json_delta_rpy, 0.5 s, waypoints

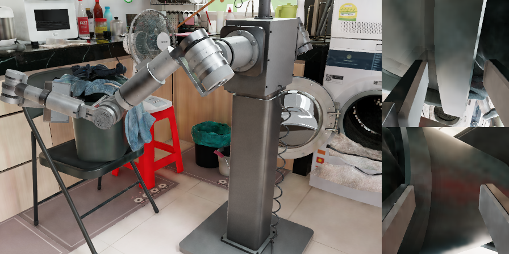R 643 83 680, 46 73 -50, 6 -59 -81, 38. L 574 424 687, 8 -95 -30, 14 -29 95, 33. Camera -548 1217 1064, 55 -76 -34, -81 -59 0

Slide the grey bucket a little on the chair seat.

{"right": {"position": {"x": 5.1, "y": 17.0, "z": 1.8}, "rotation": {"roll": 1.0, "pitch": 0.1, "yaw": 0.1}, "grip": 0.47}, "left": {"position": {"x": -11.2, "y": 20.3, "z": -5.7}, "rotation": {"roll": 3.8, "pitch": -1.5, "yaw": 11.5}, "grip": 0.41}}
